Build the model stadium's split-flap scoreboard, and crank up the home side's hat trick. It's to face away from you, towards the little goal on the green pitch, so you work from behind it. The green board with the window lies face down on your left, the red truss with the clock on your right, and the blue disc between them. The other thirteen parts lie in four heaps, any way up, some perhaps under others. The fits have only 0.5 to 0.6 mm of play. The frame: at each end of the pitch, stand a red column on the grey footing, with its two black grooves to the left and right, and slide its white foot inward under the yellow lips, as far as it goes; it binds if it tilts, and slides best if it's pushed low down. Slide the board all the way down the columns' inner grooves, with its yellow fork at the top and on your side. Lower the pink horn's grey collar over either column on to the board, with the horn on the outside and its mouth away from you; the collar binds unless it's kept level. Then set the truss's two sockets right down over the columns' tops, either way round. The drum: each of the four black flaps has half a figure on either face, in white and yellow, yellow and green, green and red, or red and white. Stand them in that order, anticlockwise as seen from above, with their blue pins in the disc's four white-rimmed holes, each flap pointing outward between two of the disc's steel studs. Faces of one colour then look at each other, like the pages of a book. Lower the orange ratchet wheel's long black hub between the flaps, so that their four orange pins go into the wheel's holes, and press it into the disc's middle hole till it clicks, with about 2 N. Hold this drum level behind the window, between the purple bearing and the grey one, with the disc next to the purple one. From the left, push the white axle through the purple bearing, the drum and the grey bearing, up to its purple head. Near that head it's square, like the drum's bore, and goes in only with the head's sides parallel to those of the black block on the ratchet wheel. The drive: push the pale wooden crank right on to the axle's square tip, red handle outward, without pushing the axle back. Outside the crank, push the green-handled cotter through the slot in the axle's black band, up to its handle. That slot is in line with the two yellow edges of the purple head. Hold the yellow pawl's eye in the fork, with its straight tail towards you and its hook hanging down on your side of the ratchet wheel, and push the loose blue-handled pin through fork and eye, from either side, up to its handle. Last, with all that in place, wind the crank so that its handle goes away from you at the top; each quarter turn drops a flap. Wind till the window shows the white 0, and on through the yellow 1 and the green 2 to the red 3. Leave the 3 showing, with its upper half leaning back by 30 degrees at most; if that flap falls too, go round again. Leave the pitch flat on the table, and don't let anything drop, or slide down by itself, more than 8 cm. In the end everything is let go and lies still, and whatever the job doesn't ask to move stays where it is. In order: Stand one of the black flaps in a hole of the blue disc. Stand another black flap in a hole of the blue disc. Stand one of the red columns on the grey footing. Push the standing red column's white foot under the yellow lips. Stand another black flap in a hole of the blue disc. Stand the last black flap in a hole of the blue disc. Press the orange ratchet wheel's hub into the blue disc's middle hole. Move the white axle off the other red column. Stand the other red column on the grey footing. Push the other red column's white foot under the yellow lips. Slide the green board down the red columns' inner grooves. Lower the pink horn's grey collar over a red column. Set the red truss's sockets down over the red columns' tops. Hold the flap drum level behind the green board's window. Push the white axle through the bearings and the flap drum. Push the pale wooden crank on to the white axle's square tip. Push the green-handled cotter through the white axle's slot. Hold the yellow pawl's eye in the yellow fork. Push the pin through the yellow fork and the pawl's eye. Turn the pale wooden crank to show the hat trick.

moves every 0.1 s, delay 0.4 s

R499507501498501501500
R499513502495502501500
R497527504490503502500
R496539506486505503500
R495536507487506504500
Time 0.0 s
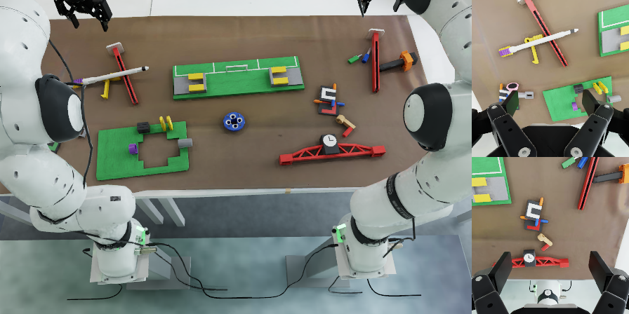C566 R599682446501600497600500504087e603633331 L386695441498600494599501487087e398633327

R493537510486507505500
R493537510485507505500
R492539510484507505500
R493531510488506505500
R493533510488506504469
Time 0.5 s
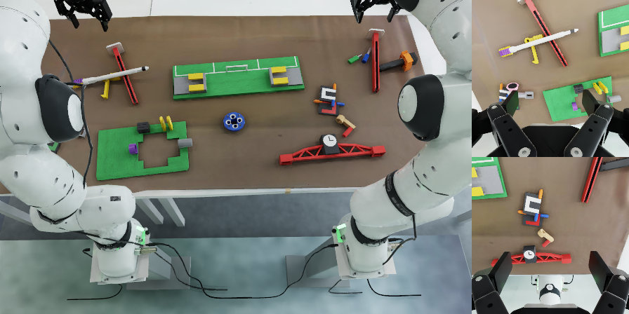C566 R599693446500599485600500501087e602635338 L386695441498600494599501487087e398633327

R493534509488506504469
R492537508487507504470
R493530508489506504485
R493532509489506504476
R493534509488506504476
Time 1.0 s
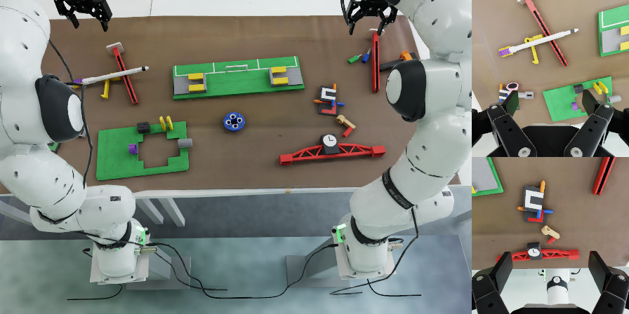C566 R598709448497595469600502496079e601641352 L386695441498600494599501487087e398633327

R493538509487506504478
R493531509490506503493
R493534510490505503500
R493535510490506503500
R492538509489506503500
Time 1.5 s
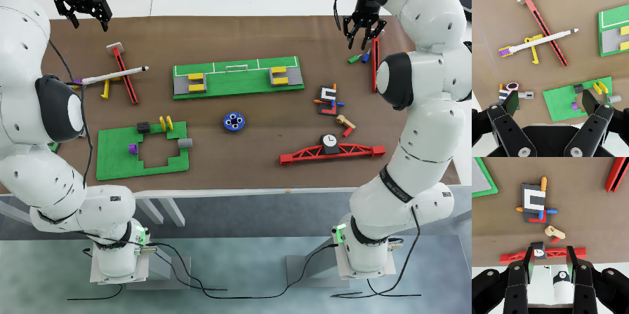C566 R596723450493589456600503491036e601649363 L386695441498600494599501487087e398633327

R493531509491505503500
R493534509490505503500
R493536509490505502500
R493537509490505502500
R493532510491505502500
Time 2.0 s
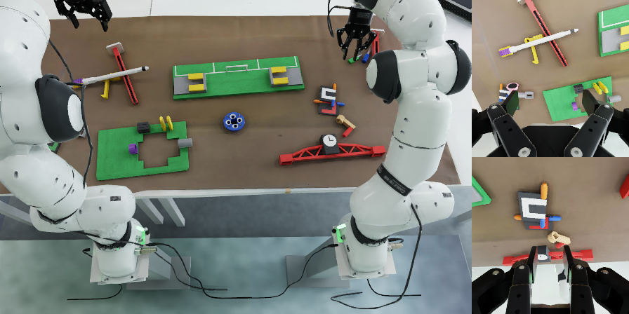C566 R595738451491583445599502486033e601660374 L386695441498600494599501487087e398633327

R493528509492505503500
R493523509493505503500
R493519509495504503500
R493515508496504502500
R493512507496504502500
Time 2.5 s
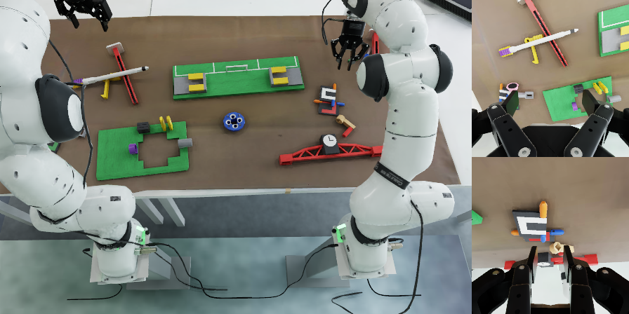C566 R595753452489576436599500483033e601673383 L386695441498600494599501487087e398633327

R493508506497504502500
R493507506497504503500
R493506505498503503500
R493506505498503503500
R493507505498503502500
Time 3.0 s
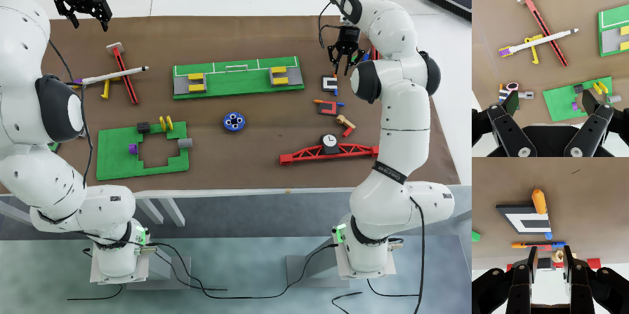C566 R594761453488572431598499482033e602685388 L386695441498600494599501487087e398633327

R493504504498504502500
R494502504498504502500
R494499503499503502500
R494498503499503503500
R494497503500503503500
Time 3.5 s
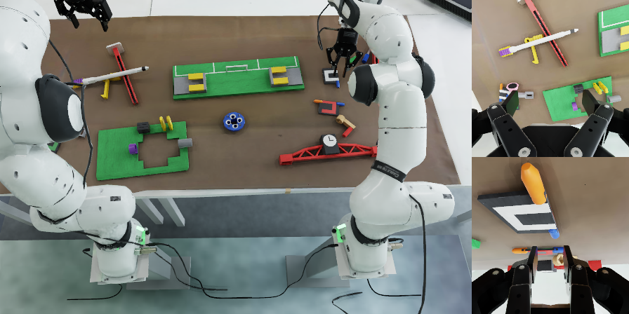C566 R594765454488570430598498481033e602691390 L386695441498600494599501487087e398633327

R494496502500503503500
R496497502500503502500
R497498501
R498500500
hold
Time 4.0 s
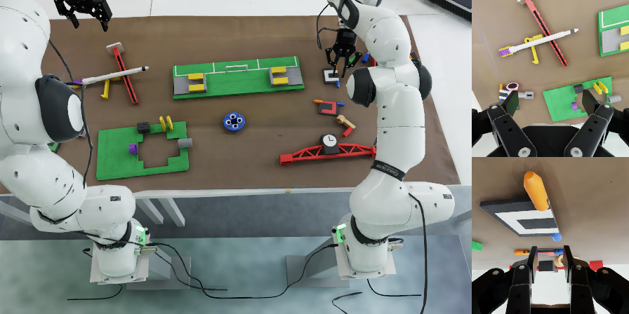C566 R593765455486569429598499480033e603695391 L386695441498600494599501487087e398633327

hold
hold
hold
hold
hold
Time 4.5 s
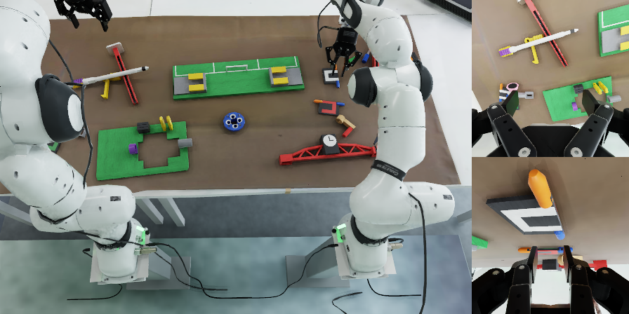C566 R593765455483569429597501478033e604696391 L386695441498600494599501487087e398633327

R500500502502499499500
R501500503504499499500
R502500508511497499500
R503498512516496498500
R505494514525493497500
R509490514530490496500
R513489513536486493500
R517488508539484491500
